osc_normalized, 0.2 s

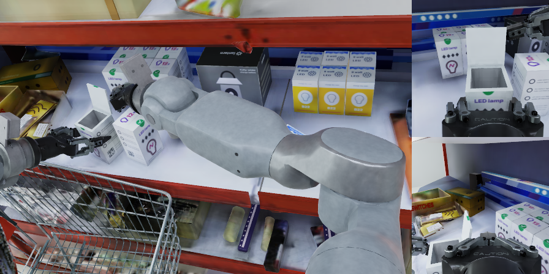R 689 281 151, 59 72 -35, 77 -63 0, 0. L 627 330 67, 78 -40 -48, -45 -89 0, 62. Camera -4 -195 704, 67 27 -69, 20 -96 -19

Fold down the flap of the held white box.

[-0.097, 0.061, 0.047, 0.012, -0.016, 0.030, 1.00, 0.000, 0.000, 0.000, 0.000, 0.000, 0.000, -0.11]
